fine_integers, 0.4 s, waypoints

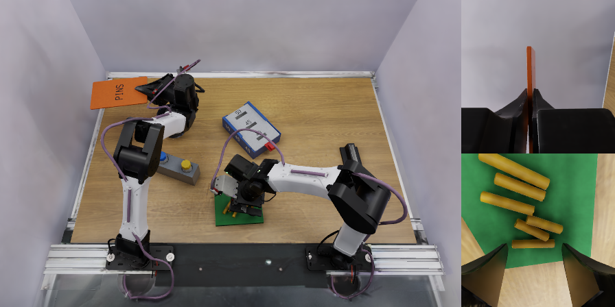R 170 -40 26, 4 26 -96, 99 -11 1, 64. L 511 327 203, 53 85 -1, 0 0 -100, 4. Camera -172 17 979, 49 1 -87, 0 -100 -1
17022,-4000,2557,-21992,-19753,-3052,6437,51068,32730,20336,-15312,4437,-4399,406

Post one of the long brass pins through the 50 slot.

16862,-3862,1930,-21922,-19703,-2963,6534,51023,32746,20338,-15300,4439,-4329,0
